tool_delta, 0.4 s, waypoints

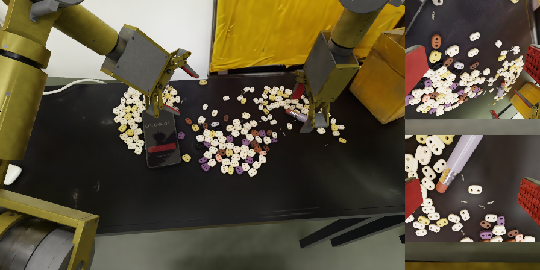R 240 516 367, -1 100 0, 7 0 -100, 83. L -25 485 396, 55 81 18, 46 -48 75, 83. Camera 559, 2 86 51, 100 -2 0

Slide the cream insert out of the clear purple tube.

R499496503501500502500 L460508541519500551500
